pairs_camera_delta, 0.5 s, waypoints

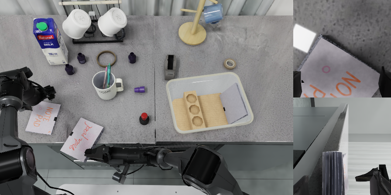R -194 204 823, -100 1 9, -9 -43 -90, 56. L -397 18 868, -8 29 95, 90 -39 19, 73. Camera 849, 1 -44 -90

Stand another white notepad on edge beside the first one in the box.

R: position x=-35 y=-6 z=-1 rotation rx=-0.2 ry=-0.5 rz=-0.8 grip=-4 | L: position x=+0 y=+0 z=+0 rotation rx=+0.1 ry=+0.3 rz=+0.7 grip=-1
